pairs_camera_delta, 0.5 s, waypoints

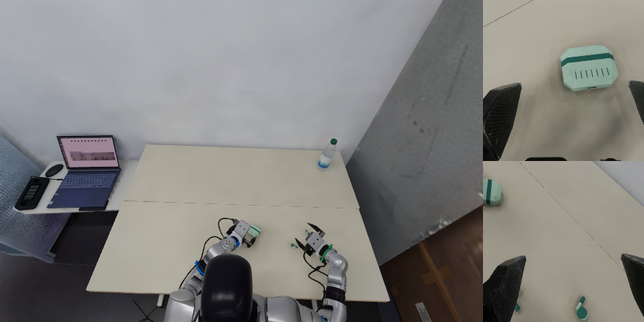R 257 297 931, -50 -36 79, 68 -73 10, 74. L 23 316 998, 50 -9 86, 76 52 -38, 82. Camera 1008, 2 -65 -76

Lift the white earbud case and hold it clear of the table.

R: position x=+4 y=-1 z=-3 rotation rx=-0.3 ry=-0.6 rz=-2.4 grip=-1 | L: position x=+18 y=+6 z=+8 rotation rx=-1.6 ry=+2.7 rz=+2.3
